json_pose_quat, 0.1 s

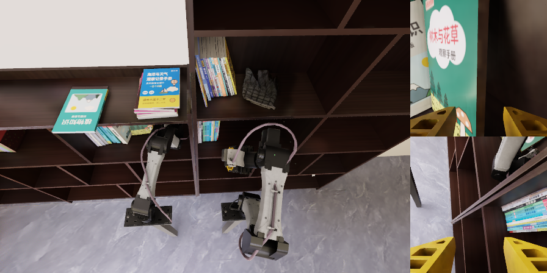R 150 -139 366, 36 64 -68, 92 -11 38, 40. L 539 233 89, 57 82 -4, 78 -56 -27, 38. Camera -159 -23 1056, 52 -3 -86, -5 -100 1
{"right": {"position": [0.150, -0.139, 0.366], "rotation": [0.099, -0.638, -0.658, -0.387], "gripper": 0.040}, "left": {"position": [0.539, 0.233, 0.089], "rotation": [0.403, -0.679, -0.243, -0.563], "gripper": 0.038}}

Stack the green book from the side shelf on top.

{"right": {"rotation": [0.100, -0.637, -0.659, -0.388]}, "left": {"position": [0.543, 0.250, 0.088], "rotation": [0.431, -0.674, -0.245, -0.547]}}
